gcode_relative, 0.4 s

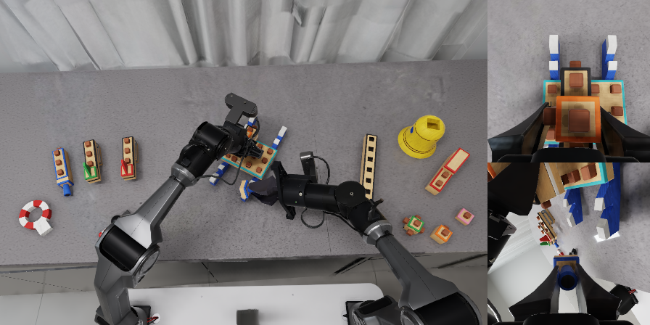R 278 -25 127, 28 85 -45, -51 -27 -82, 16. L 427 2 90, 43 -27 -86, -52 -85 0, 42. Camera -6 -8 888, 42 1 -91, -2 -100 -2

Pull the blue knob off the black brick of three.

T1 G91 G1 X0.0 Y0.0 Z0.0 A0.0 B0.0 C0.0 S0.0
T2 G91 G1 X0.0 Y-0.7 Z-5.4 A0.0 B0.0 C0.0 S0.0
